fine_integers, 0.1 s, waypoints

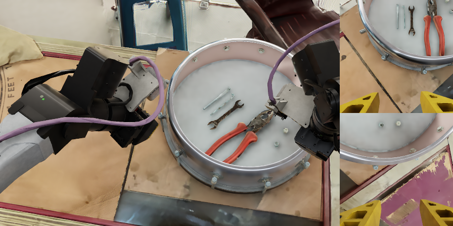R 324 -228 213, 29 -19 -94, 81 -48 34, 40. L 323 107 216, 46 -39 -80, -65 -76 0, 40. Camera -34 -10 888, 48 8 -87, 12 -99 -3
32394,-22789,21339,24550,13866,2266,3954,32299,10661,21592,26189,-9609,8692,3987

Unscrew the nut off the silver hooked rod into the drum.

32448,-23148,22992,24422,13393,3149,4016,32318,10637,21511,26141,-9743,8766,4028
